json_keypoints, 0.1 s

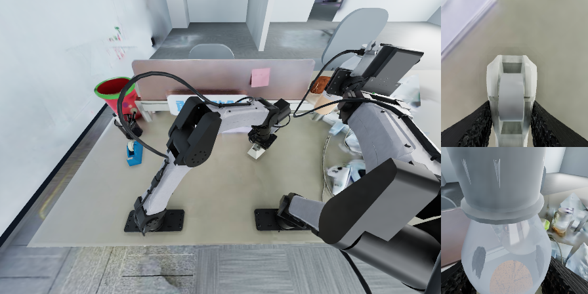R 366 -415 331, 90 -40 -18, -40 -91 0, 60. L 307 -194 51, 22 -21 -95, -70 -72 -1, 42. Camera -77 -4 558, 59 0 -81, -1 -100 0
{"right": {"points": [258.3, -367.1, 352.8, 382.4, -378.0, 330.6, 350.0, -451.5, 330.6]}, "left": {"points": [280.3, -169.0, 165.4, 285.1, -216.2, 50.8, 328.7, -171.5, 51.3]}}

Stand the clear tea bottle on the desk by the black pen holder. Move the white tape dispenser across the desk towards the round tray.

{"right": {"points": [258.5, -368.8, 352.1, 374.2, -398.8, 329.4, 357.8, -435.4, 329.3]}, "left": {"points": [280.9, -169.4, 174.5, 301.9, -203.9, 61.0, 316.1, -189.4, 61.0]}}
